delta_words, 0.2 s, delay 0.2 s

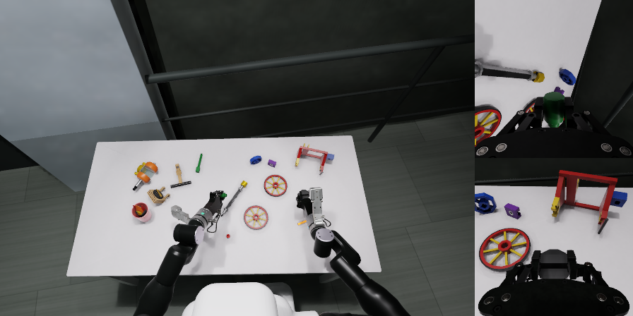R 274 1168 436, -4 49 87, 100 0 5, 30. L -66 1142 421, 35 59 73, -14 -74 66, 20. Camera 1277, 0 89 46, 100 0 0

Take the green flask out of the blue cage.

R down 4 tipaway 0 close 15 L right 0 close 16
